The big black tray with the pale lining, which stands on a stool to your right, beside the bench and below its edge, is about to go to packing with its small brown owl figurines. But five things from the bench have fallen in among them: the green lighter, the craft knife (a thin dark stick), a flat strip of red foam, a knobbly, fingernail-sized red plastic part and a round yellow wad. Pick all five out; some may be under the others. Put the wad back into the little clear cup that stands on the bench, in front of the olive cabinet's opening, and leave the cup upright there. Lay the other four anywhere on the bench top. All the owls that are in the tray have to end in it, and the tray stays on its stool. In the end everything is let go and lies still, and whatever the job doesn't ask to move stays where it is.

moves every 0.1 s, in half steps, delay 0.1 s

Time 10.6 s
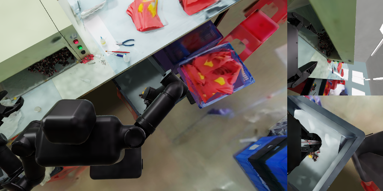C577 R516834308501600500406501535008e542691303 L323732310533529590594501465094e356738193

R466392522
R452394527
R444400533
R433410539500500502494
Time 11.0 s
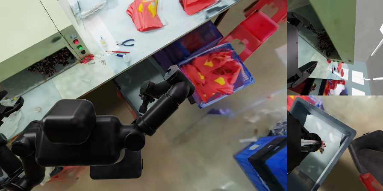C577 R508811313502600500407502536008e544674301 L323732310533529590594501465094e356738193

R425416545
R419422552
R416426553501500502494
R417430558
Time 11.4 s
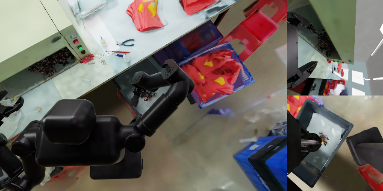C577 R493795321501600499407501537008e539665302 L323732310533529590594501465094e356738193

R420430562
R421432569
R422434571
R426436574
